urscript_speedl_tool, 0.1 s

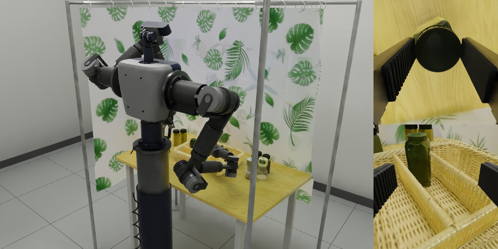R 123 813 1830, -33 22 92, 94 0 34, 73. L -133 814 1998, -7 100 -5, -76 -9 -64, 44. Camera 928, 0 34 94, 100 0 0

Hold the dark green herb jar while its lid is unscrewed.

speedl(in_tool([0.000, 0.000, 0.000, 0.00, 0.00, 0.00]), a=5) # right
rq_move(1) # right
speedl(in_tool([0.003, -0.001, 0.004, 0.00, 0.00, 0.00]), a=5) # left
rq_move(154) # left
